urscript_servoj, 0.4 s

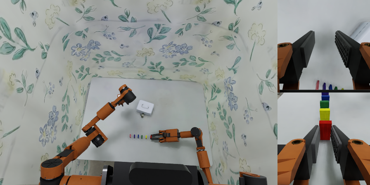R joints 103 -102 84 77 49 -84 96, 323 -34 32, -1 87 -50, 100 0 -1, 17. L joints -122 -97 136 -85 -12 109 -69, 533 184 133, 12 5 -99, 36 -93 0, 34. Camera 38 51 1327, 45 3 -89, 6 -100 0
servoj([1.7915, -1.7859, 1.4712, 1.3374, 0.8539, -1.4590, 1.6698]) # right
rq_move(194) # right
servoj([-2.1234, -1.6934, 2.3754, -1.4833, -0.2048, 1.8964, -1.2087]) # left
rq_move(137) # left

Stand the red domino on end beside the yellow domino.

servoj([1.7904, -1.7699, 1.4429, 1.3387, 0.8722, -1.4418, 1.6757]) # right
rq_move(244) # right
rq_move(132) # left
